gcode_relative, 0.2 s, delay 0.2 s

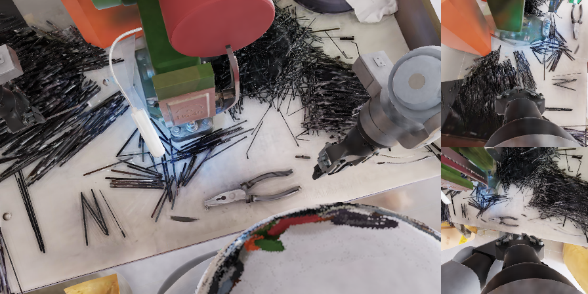R 215 -183 113, -11 30 -95, 7 -95 -31, 30. L 469 293 52, 4 -18 -98, -99 -16 -1, 3. Camera 89 37 943, 26 -7 -96, -26 -97 0

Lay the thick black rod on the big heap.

T1 G91 G1 X-0.4 Y-0.3 Z-0.2
T2 G91 G1 X4.1 Y0.8 Z-6.8 A0.0 B0.0 C-0.1 S0.0
